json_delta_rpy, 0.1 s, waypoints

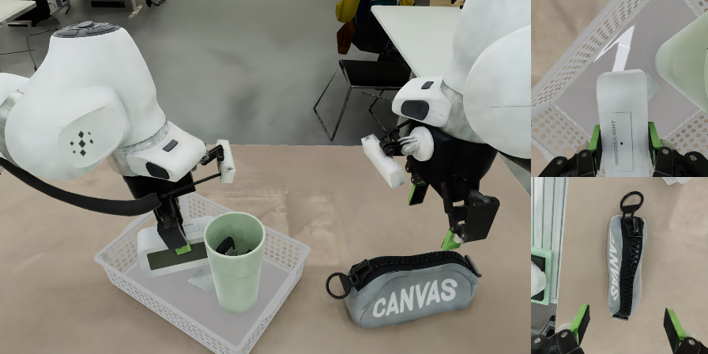R 319 -230 173, 0 0 -100, 98 21 0, 82. L 369 144 89, 4 -16 -99, -96 -29 1, 48. Camera -62 14 569, 77 -1 -63, -1 -100 2

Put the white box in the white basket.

{"right": {"rotation": {"roll": 0.0, "pitch": 0.0, "yaw": -0.1}}, "left": {"position": {"x": 1.1, "y": -1.6, "z": -27.5}, "rotation": {"roll": -0.1, "pitch": -0.5, "yaw": 0.1}, "grip": 0.09}}
